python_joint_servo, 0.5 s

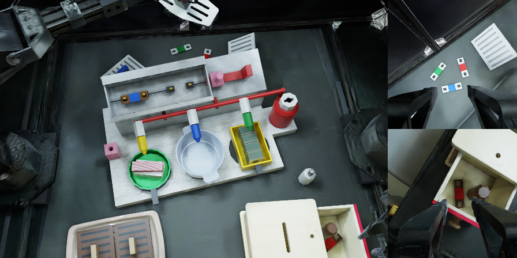R joints 80 -23 50 -43 53 72, -239 -313 139, -18 56 -81, 85 50 16, 28. L joints 27 26 -24 18 69 -31, 295 8 193, 39 -17 -90, -58 -81 -10, 40. Camera -283 18 805, 42 0 -91, -5 -100 -2
right.servo_j([1.394, -0.399, 0.874, -0.742, 0.918, 1.252])
right.gripper.move(0.028)
left.servo_j([0.467, 0.449, -0.427, 0.307, 1.205, -0.547])
left.gripper.move(0.040)

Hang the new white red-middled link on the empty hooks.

right.servo_j([1.386, -0.404, 0.862, -0.748, 0.914, 1.256])
left.servo_j([0.521, 0.575, -0.387, 0.288, 1.088, -0.716])
